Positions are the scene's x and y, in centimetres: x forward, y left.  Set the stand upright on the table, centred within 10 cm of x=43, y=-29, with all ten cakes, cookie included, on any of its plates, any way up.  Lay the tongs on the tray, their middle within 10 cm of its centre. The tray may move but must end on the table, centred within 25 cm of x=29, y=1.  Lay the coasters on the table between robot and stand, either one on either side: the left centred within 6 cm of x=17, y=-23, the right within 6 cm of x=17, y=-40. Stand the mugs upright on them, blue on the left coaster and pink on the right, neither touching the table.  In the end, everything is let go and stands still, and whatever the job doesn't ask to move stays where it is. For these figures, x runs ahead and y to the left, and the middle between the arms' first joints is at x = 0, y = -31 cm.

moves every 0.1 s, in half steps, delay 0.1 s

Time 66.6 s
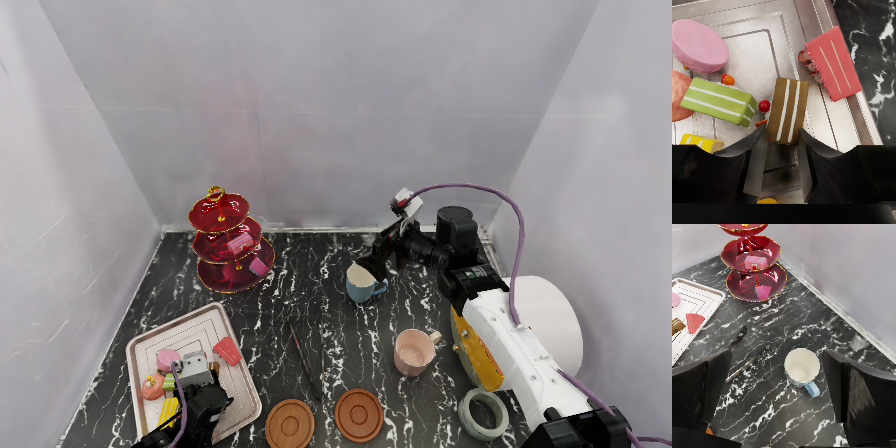C546 R520636371424522561562501578094 L425707323473544585595501530026

L508452498
L508440500
L510436499
L507450496
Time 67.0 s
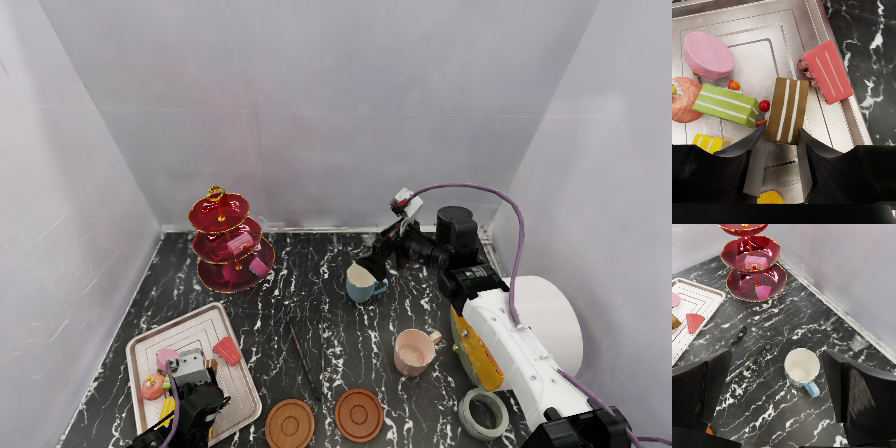C546 R520636371424522561562501578094 L425701323474544586596500529026

L503462495
L501474497
L500480500
L503480503
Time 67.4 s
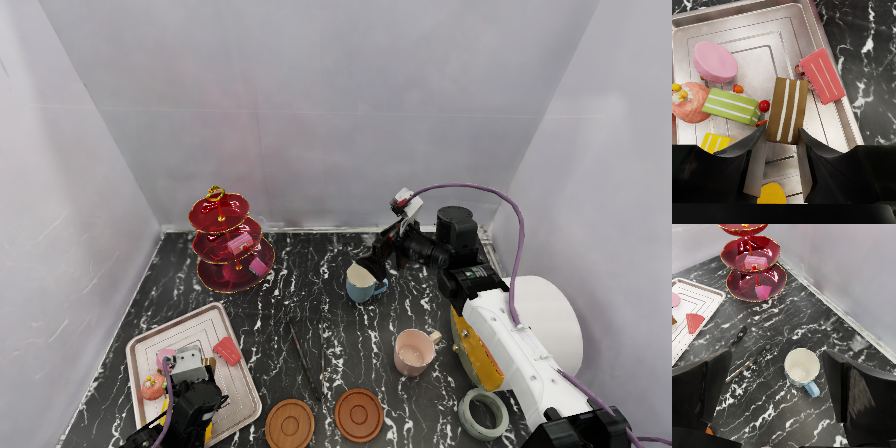C546 R520636371424522561562501578094 L425699321474546585596502528026

L506476506505498496490
L507474508505498494490
L507474510506498494490
L507476508506498494490
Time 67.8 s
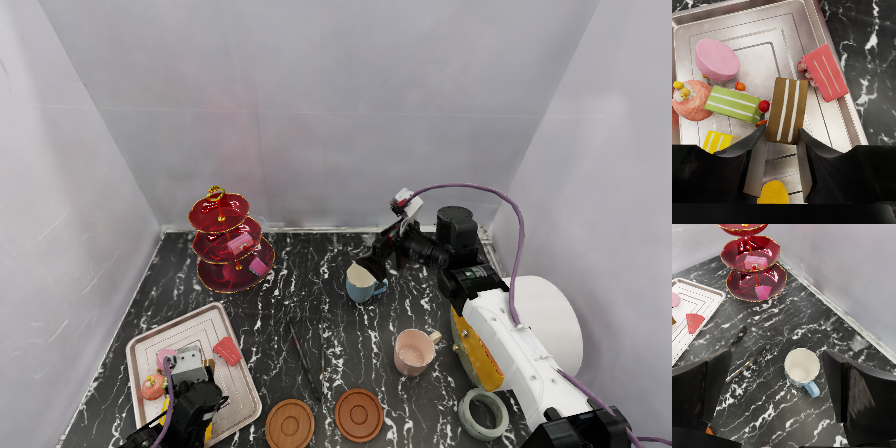C546 R520636371424522561562501578094 L425697321474546585596501529026

L504488505
L501494502
hold
hold
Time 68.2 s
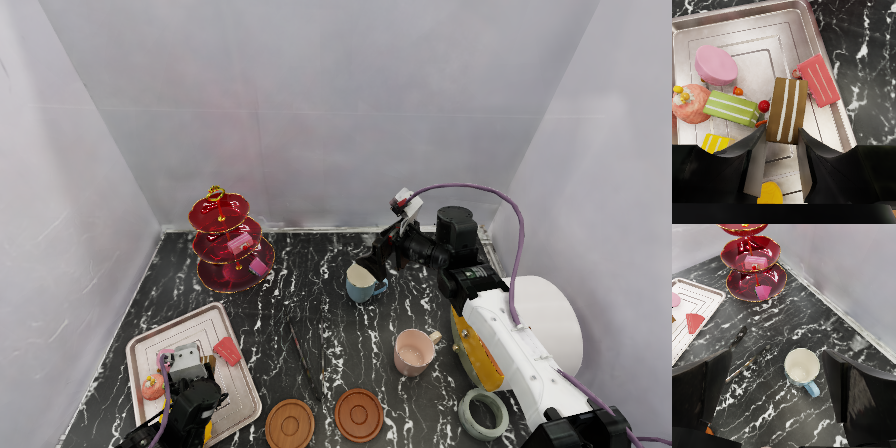C546 R520636371424522561562501578094 L426696322474545586596499529026

hold
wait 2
L509488514498514501490
L517474528496528499490
L513466542489538499490
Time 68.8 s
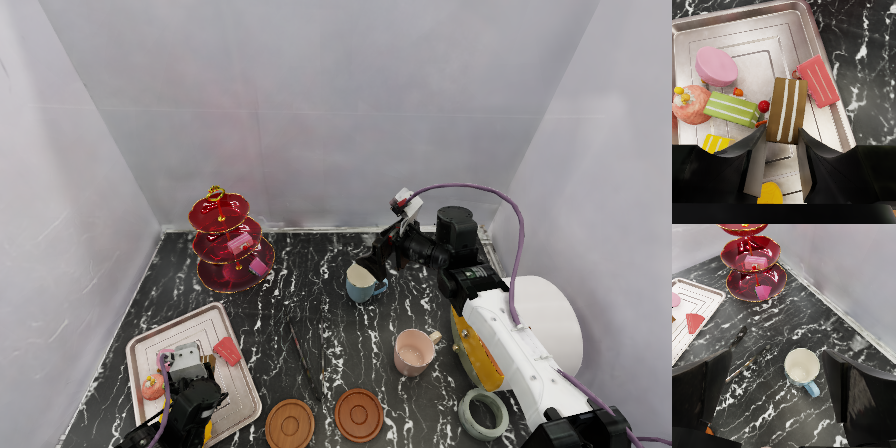C546 R520636371424522561562501578094 L426695323476546586596500527026

L505460551487542498490
L502458554485546498490
L504458553482548497490
L503452564489552497490
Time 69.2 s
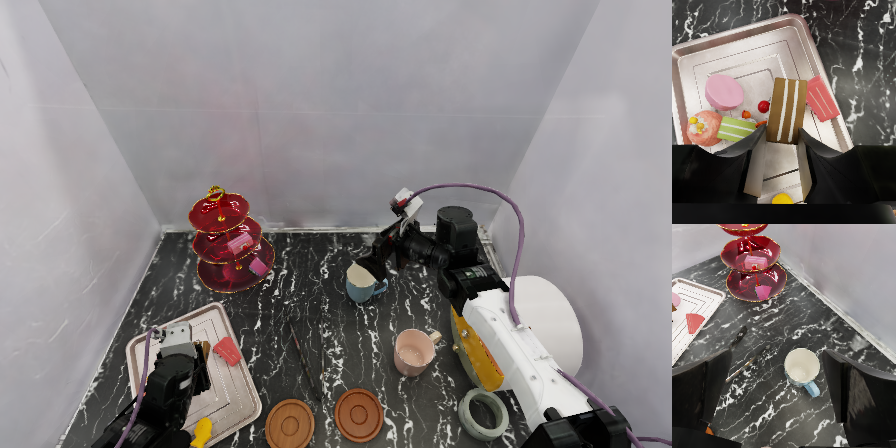C546 R520636371424522561562501578094 L421688330484552584598500519026

L502446575497554497490
L497436591510558497490
L498426607522562497490
L497412625537564499490
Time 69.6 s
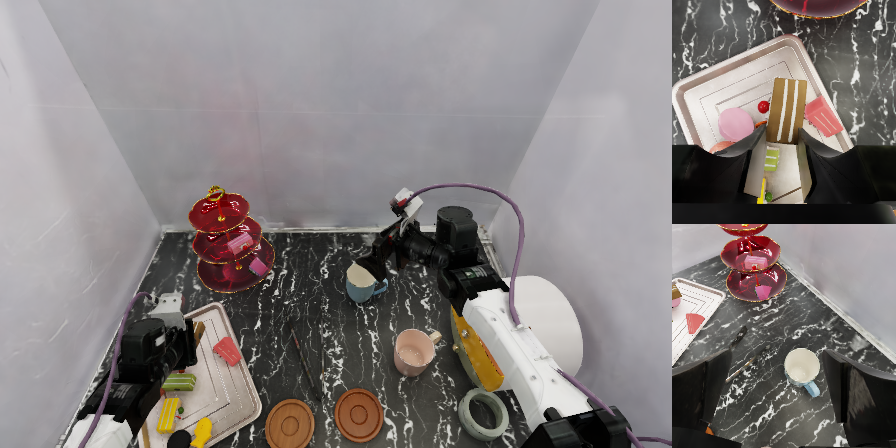C546 R520636371424522561562501578094 L415682342497557582600499504026

L496406635548568500490
L495412638555570502490
L493416638559572502490
L490426635559572502490
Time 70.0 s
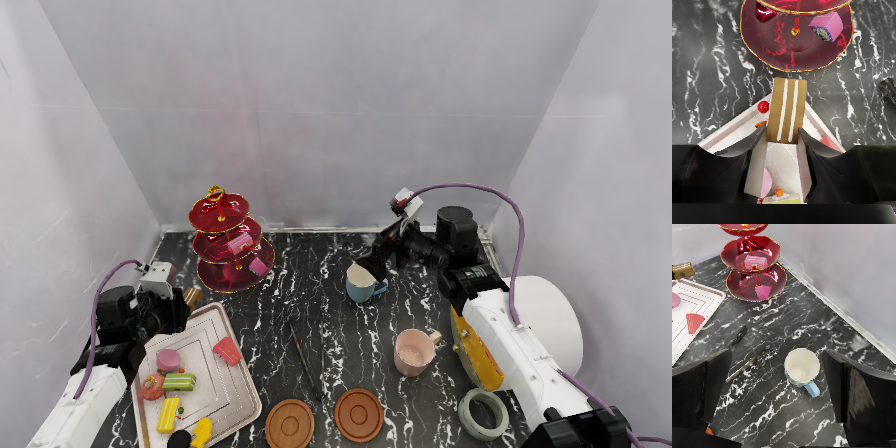C546 R520636371424522561562501578094 L409674361517544588598497482026

L489432633559572501490
L486444622548562500490
L484456612539552498490
L492468582524538497490
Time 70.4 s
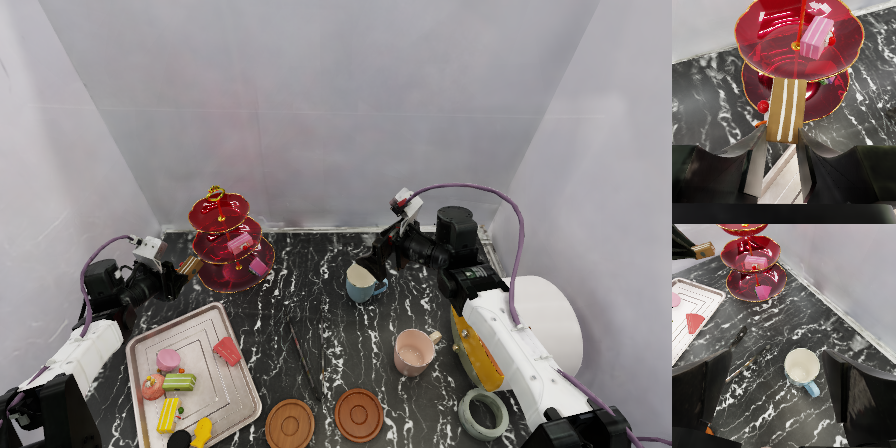C546 R520636371424522561562501578094 L403671383538529588592499460025

L495480558513526496490
L508488552505520496490
L515496556499520496490
L530504568499522496490
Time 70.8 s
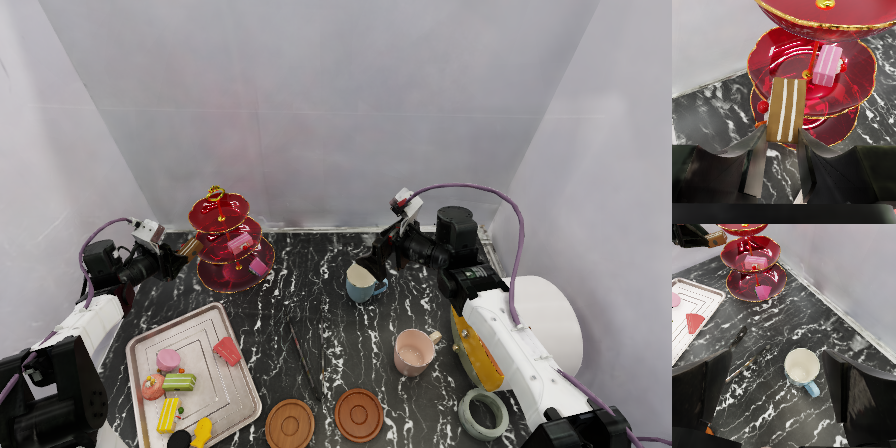C546 R520636371424522561562501578094 L401668394544524587589500455025

L543514570499526496490
L556524564501528497490
L556526560506528500490
L542534539509524501490
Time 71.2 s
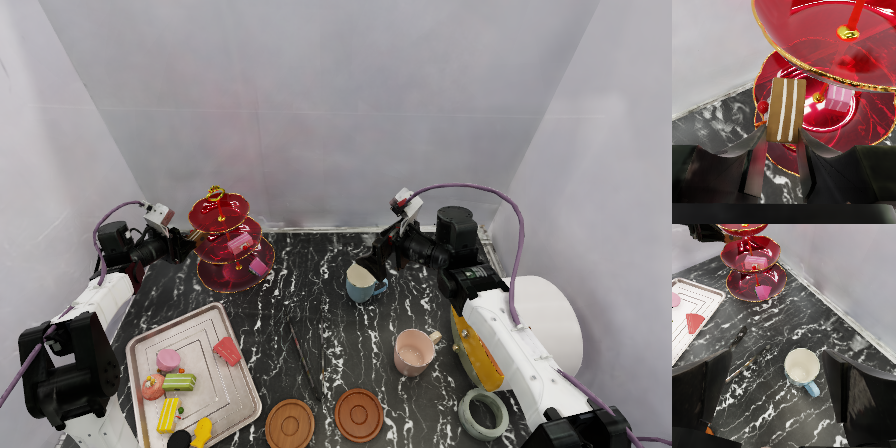C546 R520636371424522561562501578094 L405671407550525583586499449025

L531538524511520503490
L520516504509516501490
L515492495506512498490
L513490490504510499527
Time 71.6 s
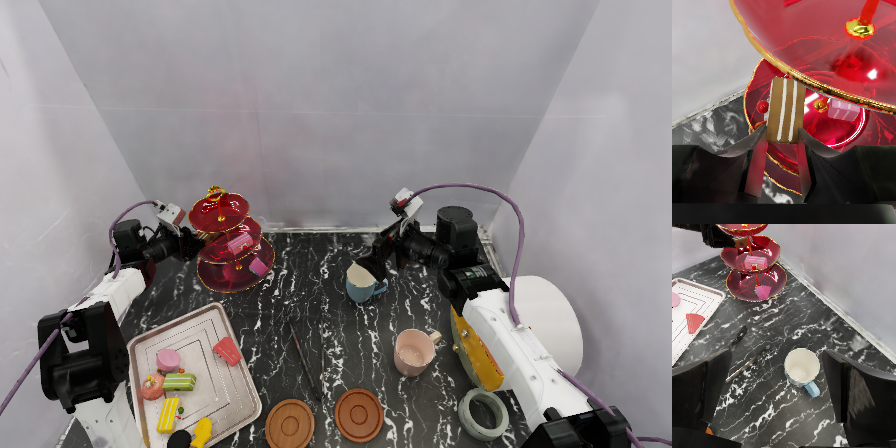C546 R520636371424522561562501578094 L407674410552524582584500447025

L513492490504510499527
L513492490504510499525
L508494491502508499500
L508494491502508499500
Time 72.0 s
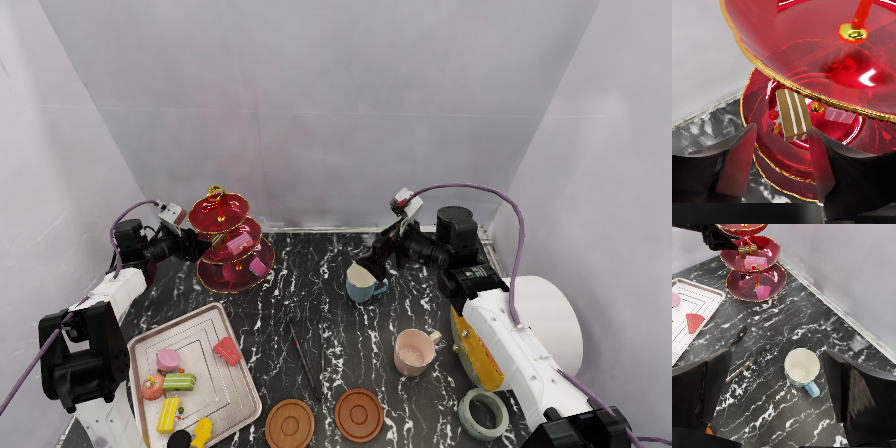C546 R520636371424522561562501578094 L409674410553524581584500445051

L508494491502508499500
L508494491502508499500
L508494491502508499500
L506494494502506499500
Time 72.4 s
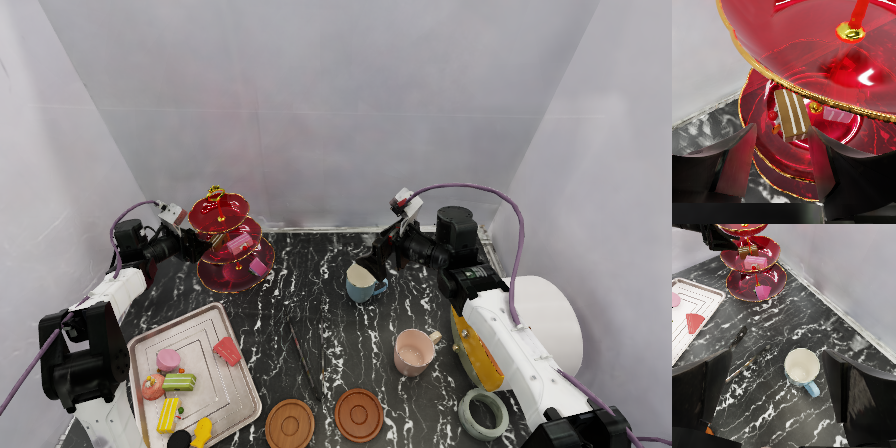C546 R520636371424522561562501578094 L409674410555523580583500444051

L505494494
L503494497
L501496497
L499496498
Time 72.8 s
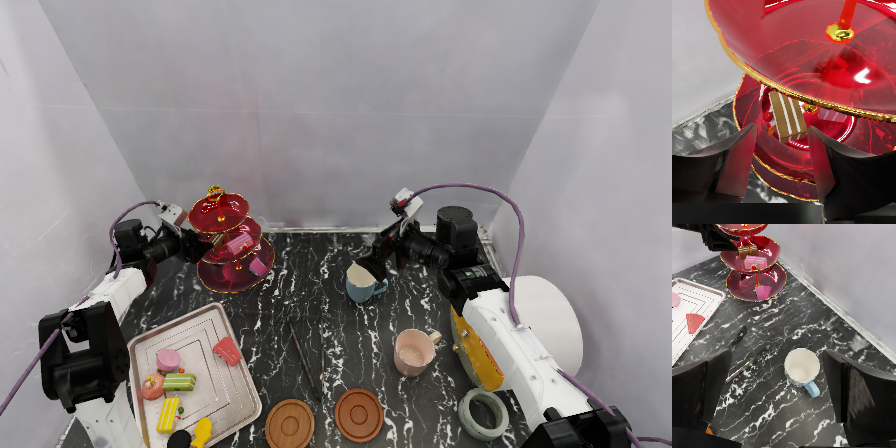C546 R520636371424522561562501578094 L410674409556523579582500442051

L499496498
L499496498
L499496498
hold
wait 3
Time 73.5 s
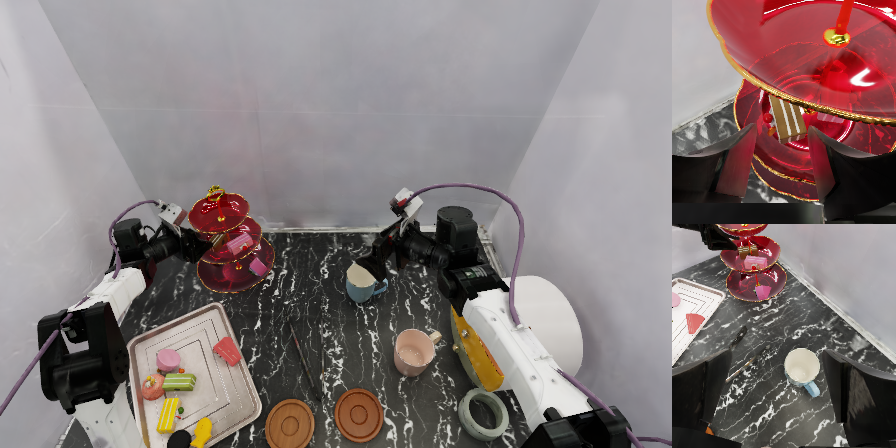C546 R520636371424522561562501578094 L410673409556522580581500442051

L498506501
L498506501
L498504501
L498504501
L487484485
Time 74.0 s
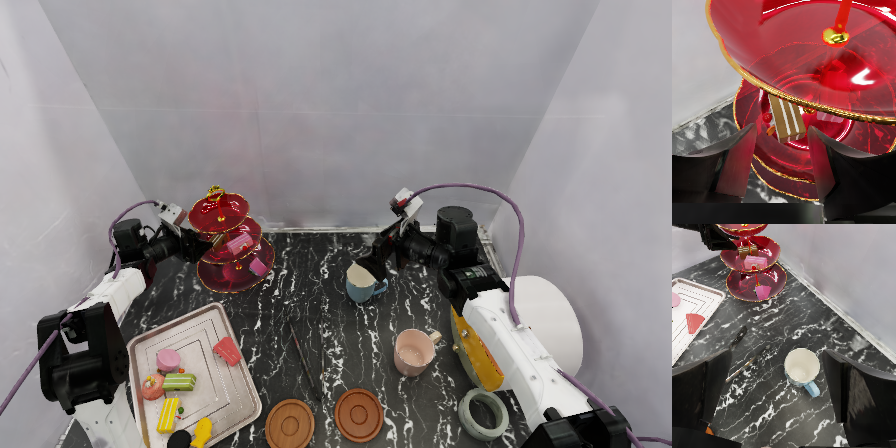C546 R520636371424522561562501578094 L410673409556523579582500442051

L478460469
L461446428501496502500
L446434393499494503500
L467466366493500511532
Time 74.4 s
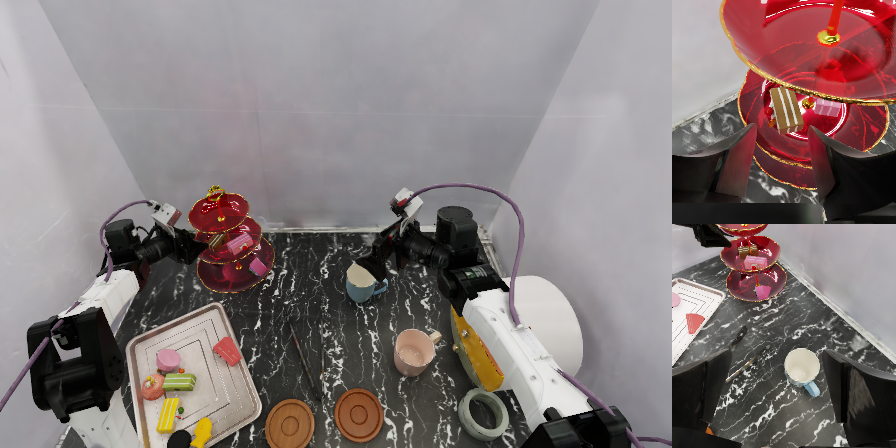C546 R520636371424522561562501578094 L406667401554523581583501444051

L494498359486510517532
L529544365477520522523
L545578369470526524500
L555594366466528525500
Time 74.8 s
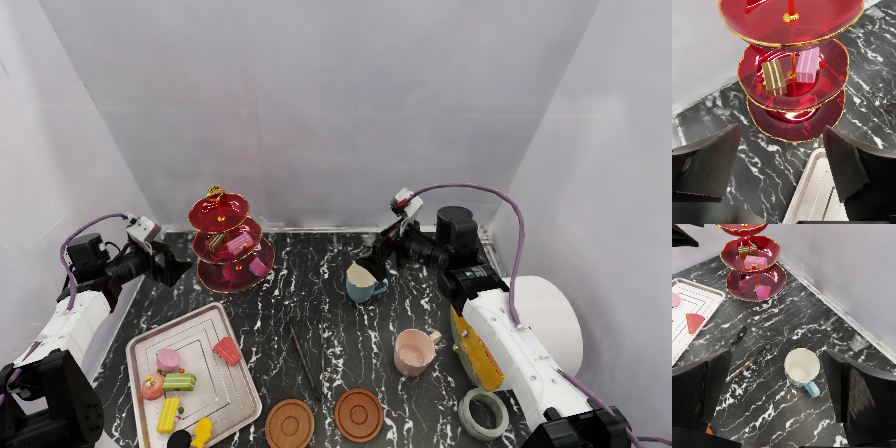C546 R520636371424522561562501578094 L405664381553531579581509442083

L559598358465530528500
L558592350466532532500
L559586346465534536500
L552586337464536538500
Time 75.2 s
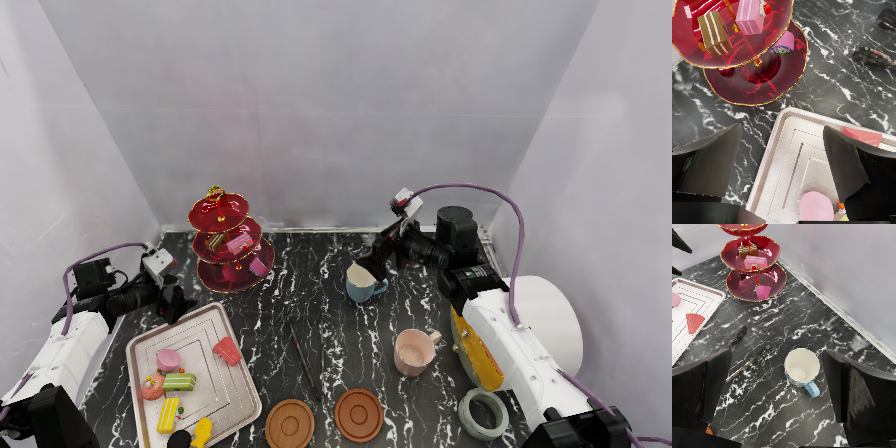C546 R520636371424522561562501578094 L413674361557548566571513430083

L547588328460536540500
L539586316456538541500
L533580310455540543500
L522570302454542546500
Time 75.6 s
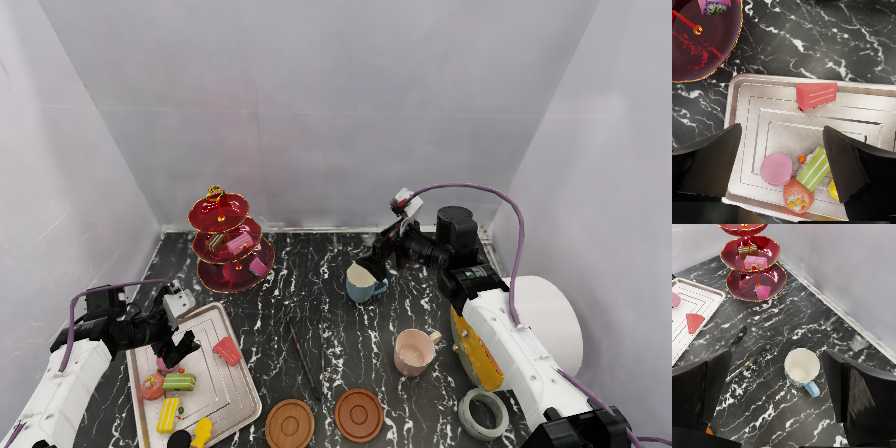C546 R520636371424522561562501578094 L420682337555567550555516418083

L517564298450544547500
L510558302449542545500
L505554308448540541500
L500546339452530534500
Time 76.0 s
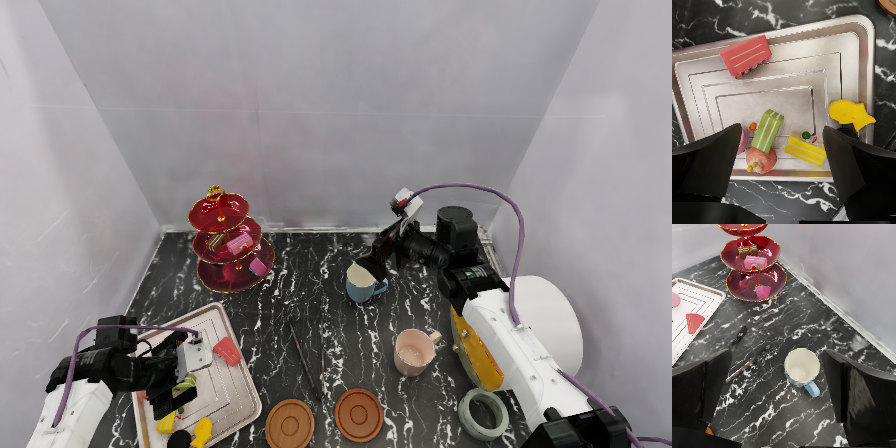C546 R520636371424522561562501578094 L423688312545584530533516407083

L497538369458524526500
L495526411465514517500
L494520441469506510500
L496514459475502506500
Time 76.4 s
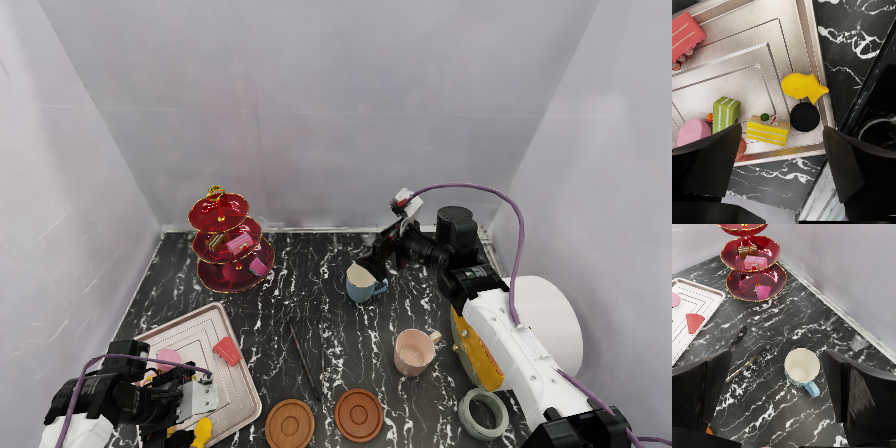C546 R520636371424522561562501578094 L423691300537591519523510403083

L497512470478502503500
L500510473480502502500
L501510475481502500500
L501508477483502499500
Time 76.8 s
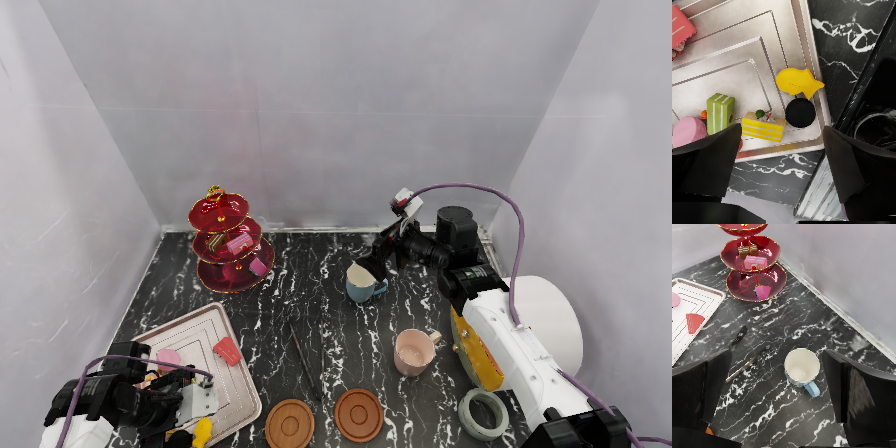C546 R520636371424522561562501578094 L422692298536592515522507403083

L501506483489500499500
L500502492
hold
hold
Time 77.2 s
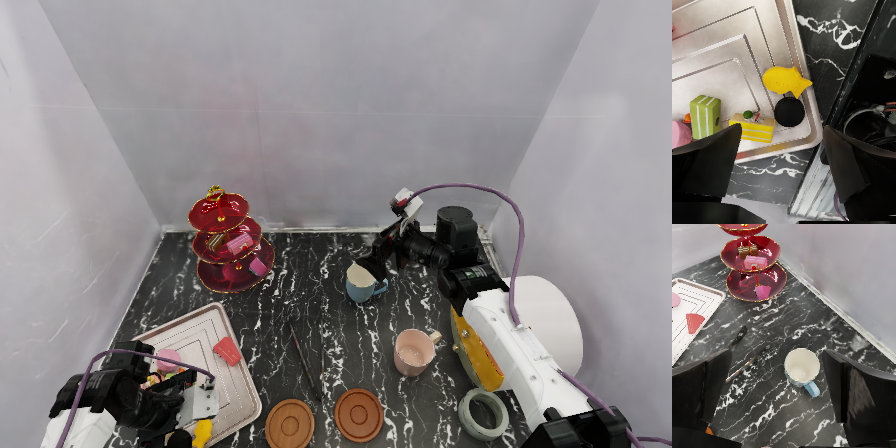C546 R520636371424522561562501578094 L423692296536593510522502402083

hold
hold
L515512533512494498507
L528524563522486497507
L547548565522488497506
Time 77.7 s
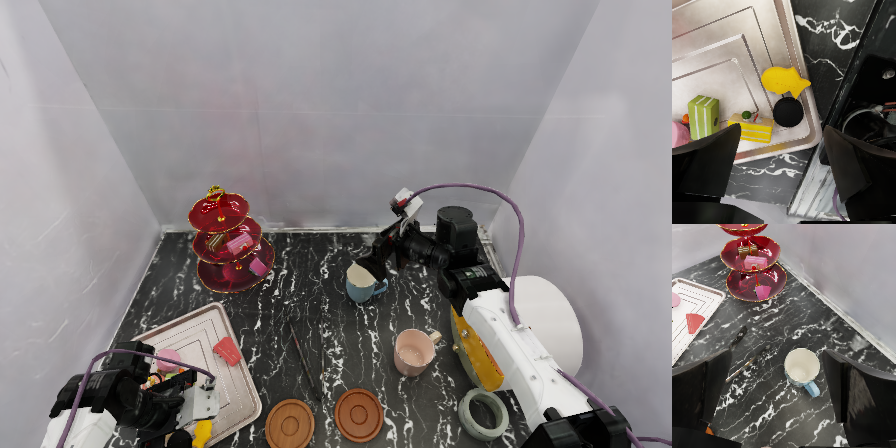C546 R520636371424522561562501578094 L424694297537593510521502402089

L557560562520490496500
L540568540513492496500
L521570527508494498500
L505556517504492499500
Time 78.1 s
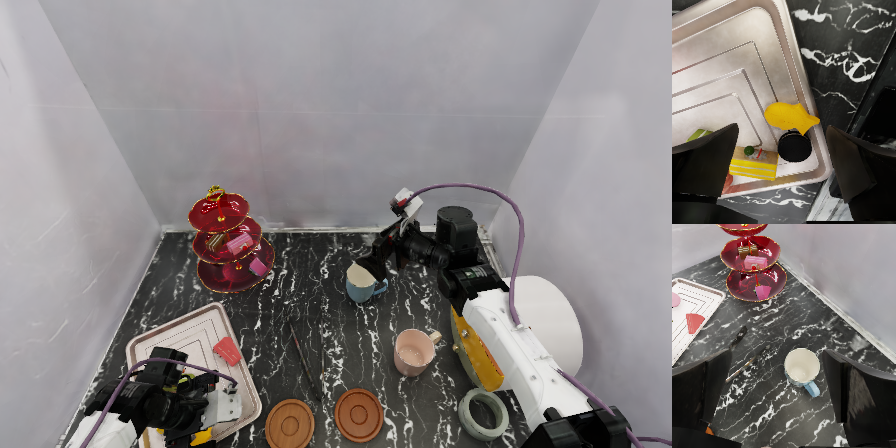C546 R520636371424522561562501578094 L431705299537592512520504402090

L502542512502494499500
L500518506502496499500
L498504494500498500500
hold
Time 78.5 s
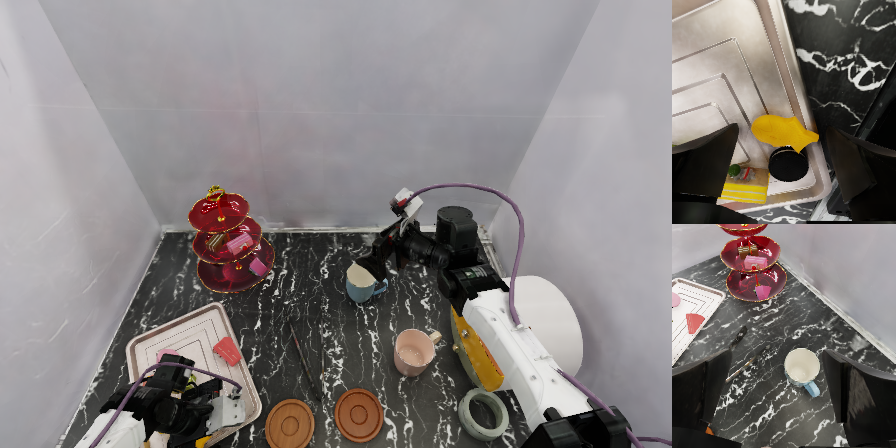C546 R520636371424522561562501578094 L430711298536593508521501402090

hold
L500498500502498499460
L501500502502498499460
L501500502502498499460
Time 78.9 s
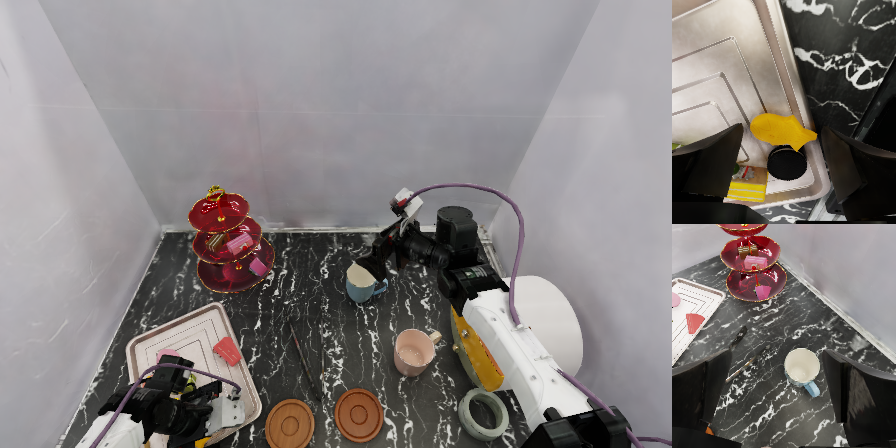C546 R520636371424522561562501578094 L430711297536593508521500402062

L500500506502498499460
L500500506502500499460
L499500504502500499460
L501500504
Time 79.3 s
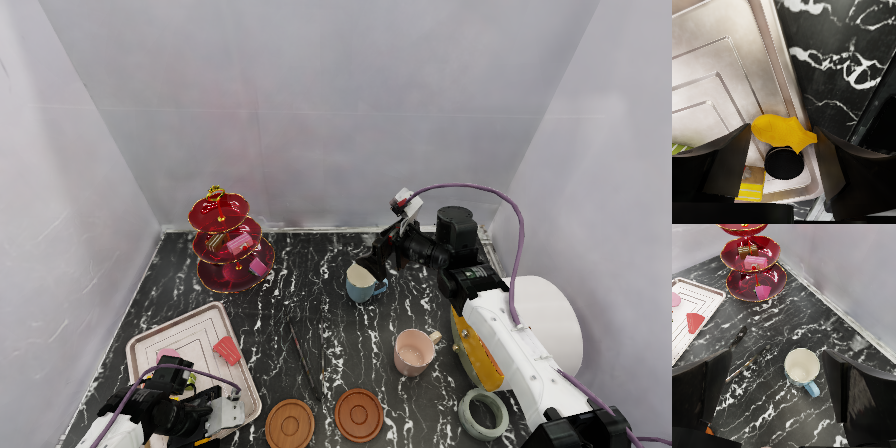C546 R520636371424522561562501578094 L430710297536593508521500402062

L501500504
L499486504
L497470503
L494450502
L492430502
L492428502
L495440497
L497462490
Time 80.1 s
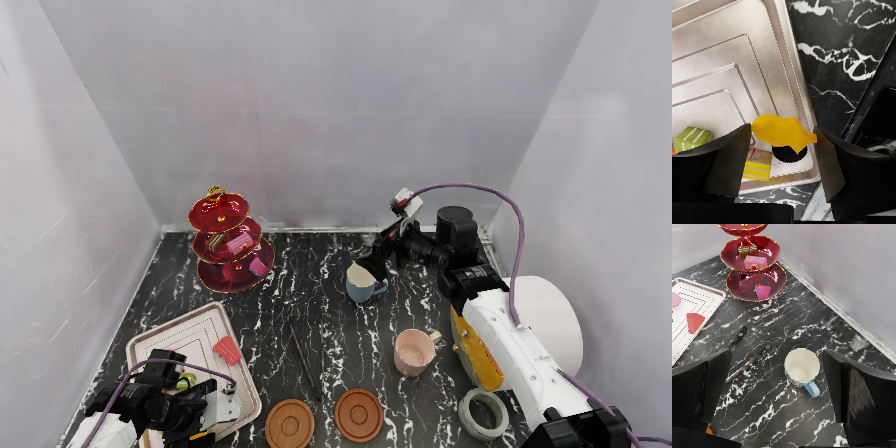C546 R520636371424522561562501578094 L429702299536592511522503403062

L499474490
L500480494
L499480498
L501480502
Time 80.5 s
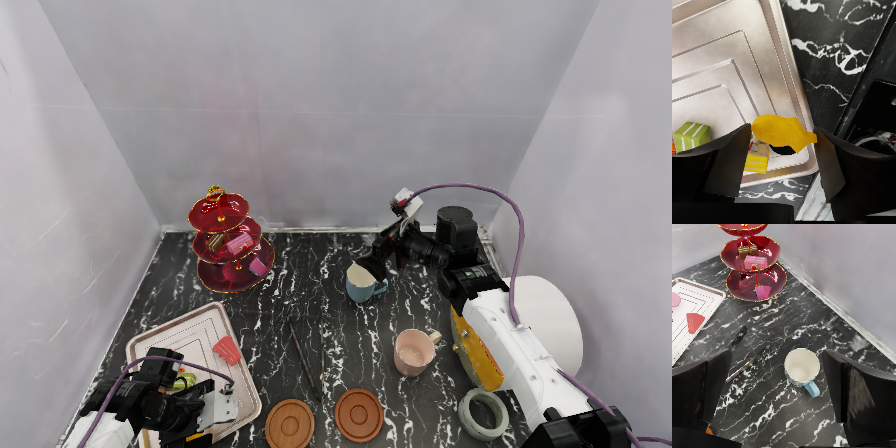C546 R520636371424522561562501578094 L429702297536593509521501402062

L501480504
L503484503
L503490501
L501496497
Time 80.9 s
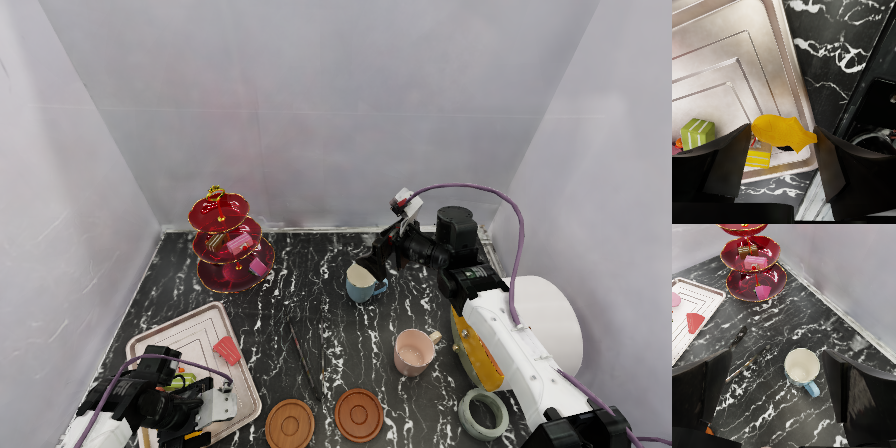C546 R520636371424522561562501578094 L429699297536593510521502402062

L502498499
hold
L504500501
L504500501
